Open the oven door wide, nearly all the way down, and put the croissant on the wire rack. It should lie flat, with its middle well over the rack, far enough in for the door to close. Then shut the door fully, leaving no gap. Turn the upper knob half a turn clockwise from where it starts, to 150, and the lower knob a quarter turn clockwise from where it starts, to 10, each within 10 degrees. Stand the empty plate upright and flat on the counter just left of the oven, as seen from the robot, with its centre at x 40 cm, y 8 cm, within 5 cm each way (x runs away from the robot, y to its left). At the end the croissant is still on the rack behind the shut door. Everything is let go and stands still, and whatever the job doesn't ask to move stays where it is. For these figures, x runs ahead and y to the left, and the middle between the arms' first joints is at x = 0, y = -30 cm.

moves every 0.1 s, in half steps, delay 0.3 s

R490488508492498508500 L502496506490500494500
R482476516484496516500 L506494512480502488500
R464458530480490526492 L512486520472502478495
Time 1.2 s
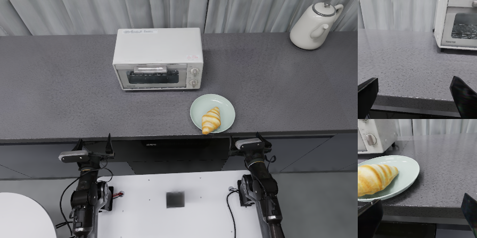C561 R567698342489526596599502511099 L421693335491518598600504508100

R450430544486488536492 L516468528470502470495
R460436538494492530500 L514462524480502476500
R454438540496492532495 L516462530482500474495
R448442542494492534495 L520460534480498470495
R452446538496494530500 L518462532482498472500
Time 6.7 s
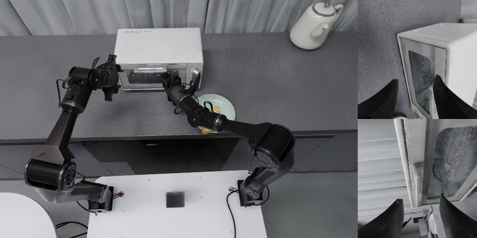C561 R487667386443511582504599489044 L446661383514577563516436575048

R468502538500500500495
R470512540498500498495
R478516536498500498495
R488514526
R492510522498502500495
R494508522
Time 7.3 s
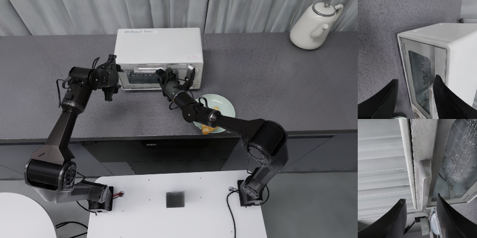C561 R481665391442510581503599490035 L446661383514577563516436575048

R494506524
R496508524
R496508522
R494508522
R498506518
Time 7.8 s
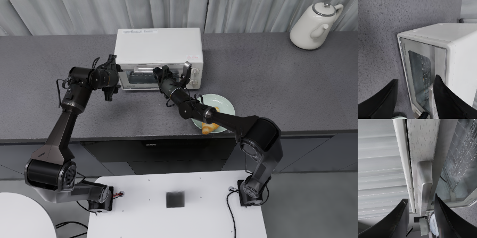C561 R478666394442510581503599490030 L446661383514577563516436575048

R502506514498502500495
R506504510498502500495
R506504508498502500495
R506504508498502500495
R506502508500502500495
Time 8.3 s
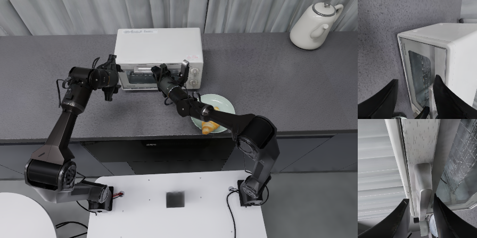C561 R477667396442511581504599489026 L446662383514577563516436575048

R506502506500502500495
R504502504500500500495
R502500502500500502495
R500500500500500502495
R500502500500500500495
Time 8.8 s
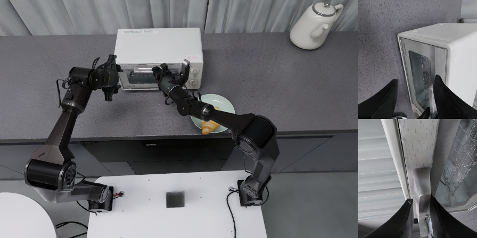C561 R478667397442511581504599489019 L446662383514577563516436575048

R500500498500500500495
R500498498500500500495
R500498498500500500495
R500498498500500500495
R500498500500500500508
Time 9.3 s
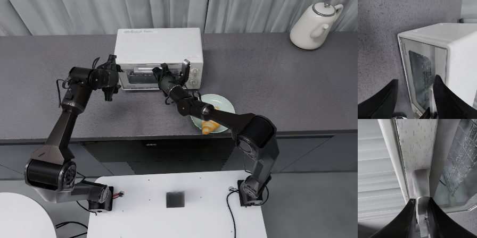C561 R478667397442511581504599489013 L446662383514577563516436575048

hold
hold
hold
R500502486506500500500
R502506474514500500500
